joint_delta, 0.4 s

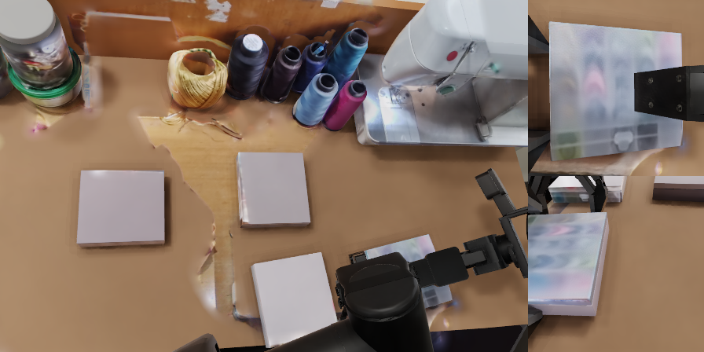R joints 2 -61 21 -99 -80 68 19, 221 -263 37, -13 66 -74, 13 -73 -67, 87. L joints -11 1 -72 -102 -31 80 -39, 200 -155 10, 6 -36 -93, -98 -18 0, 74. Camera 147 187 735, 33 -23 -92, -8 -97 21

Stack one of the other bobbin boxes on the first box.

R501502496497494503489477 L483501493498548509535499
